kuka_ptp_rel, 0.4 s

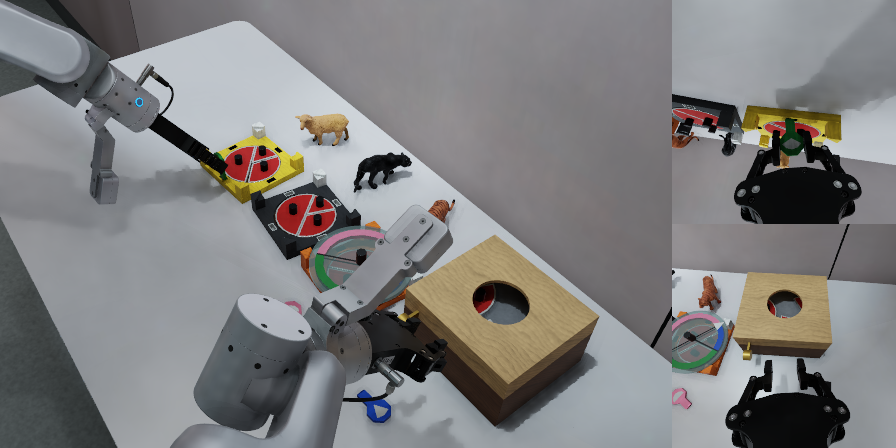R joints 28 58 -40 -117 87 35 -44, 513 -236 140, 78 11 -61, 14 -99 1, 29. L joints -79 60 104 -100 57 -12 -39, 515 247 47, 58 -12 -80, -7 98 -19, 27. Camera 203 -529 717, 41 58 -70, 82 -57 0

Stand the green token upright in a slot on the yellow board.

R: GRIP(30.3)
L: PTP_REL {A1 0.09, A2 -0.51, A3 0.11, A4 1.17, A5 0.07, A6 -0.26, A7 0.64}
L: GRIP(0.0)
